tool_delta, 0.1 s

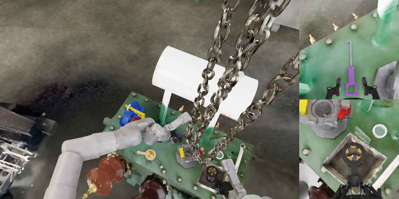R 312 1015 168, -14 87 48, 96 1 27, 14. L 143 1054 419, 51 80 32, 52 1 -85, 46. Camera 1107, 0 86 52, 100 0 0

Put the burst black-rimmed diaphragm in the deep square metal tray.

R500500500500499499516 L494501517500500500499
